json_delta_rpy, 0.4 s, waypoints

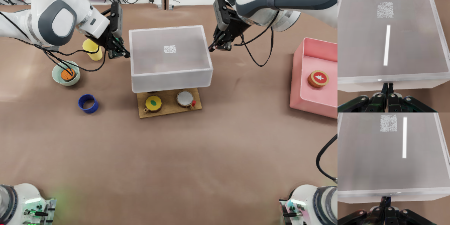R 565 -178 186, -6 46 -88, 99 12 -1, 0. L 527 153 195, 3 -47 -88, -100 -7 0, 0. Camera 19 -15 867, 37 1 -93, 0 -100 0

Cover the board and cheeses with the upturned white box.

{"right": {"position": {"x": -84.4, "y": 32.5, "z": 6.9}, "rotation": {"roll": 2.0, "pitch": -0.3, "yaw": -1.1}}, "left": {"position": {"x": -83.0, "y": -20.4, "z": 2.3}, "rotation": {"roll": -1.8, "pitch": -0.5, "yaw": 1.7}}}
